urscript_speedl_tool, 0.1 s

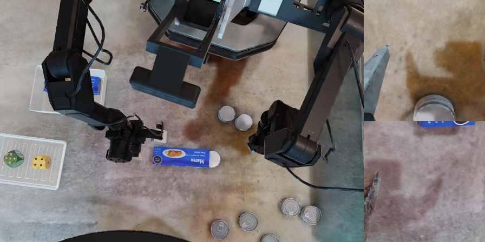R -140 1045 99, 18 96 -21, -5 -20 -98, 91. L 289 1068 95, 16 94 -32, -89 0 -46, 87. Camera 1144, 0 99 17, 100 0 0

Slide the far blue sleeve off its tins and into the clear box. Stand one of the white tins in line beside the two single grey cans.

speedl(in_tool([0.077, 0.038, 0.044, 0.00, 0.00, 0.00]), a=5) # right
rq_move(16) # right
speedl(in_tool([-0.137, 0.019, -0.045, 0.00, 0.00, 0.00]), a=5) # left
rq_move(32) # left
